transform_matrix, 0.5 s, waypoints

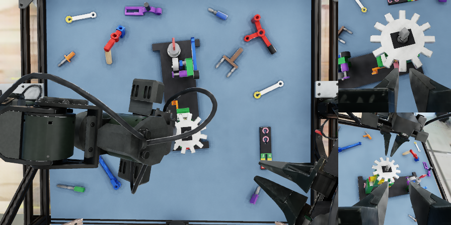R -95 -132 372, 32 73 -61, 94 -13 33, 24. L -44 32 238, -9 -50 -86, -99 17 1, 13. Camera 4 2 697, -2 3 -100, 0 -100 -3
right matrix: -0.156 0.936 0.317 -0.095 0.673 -0.134 0.727 -0.132 0.723 0.327 -0.609 0.372; gripper: 0.024
left matrix: -0.143 -0.986 -0.091 -0.044 -0.848 0.169 -0.503 0.032 0.511 0.005 -0.860 0.238; gripper: 0.013

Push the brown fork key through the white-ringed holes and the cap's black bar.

right matrix: -0.157 0.936 0.317 -0.095 0.673 -0.133 0.727 -0.132 0.723 0.327 -0.609 0.372; gripper: 0.025
left matrix: -0.143 -0.986 -0.091 -0.042 -0.848 0.169 -0.501 0.045 0.510 0.006 -0.860 0.287; gripper: 0.012
